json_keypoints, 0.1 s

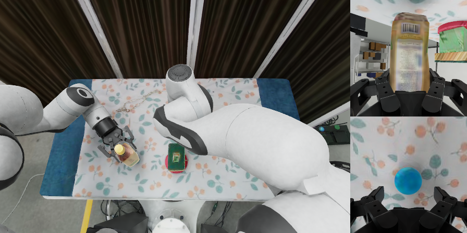R 548 36 94, 0 0 -100, 13 -99 0, 85. L 347 216 137, -63 -73 -26, 76 -65 -4, 57. Camera 231 -10 864, 38 8 -92, 15 -99 -3
{"right": {"points": [548.0, 36.5, 214.3, 541.6, 88.1, 94.1, 554.9, -15.9, 94.5]}, "left": {"points": [422.9, 303.8, 168.8, 376.3, 191.5, 135.6, 317.7, 241.1, 139.1]}}

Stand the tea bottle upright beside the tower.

{"right": {"points": [549.0, 38.5, 188.6, 543.2, 90.5, 68.5, 556.2, -13.7, 68.7]}, "left": {"points": [420.9, 303.6, 149.9, 359.4, 204.1, 117.3, 331.0, 228.1, 119.0]}}
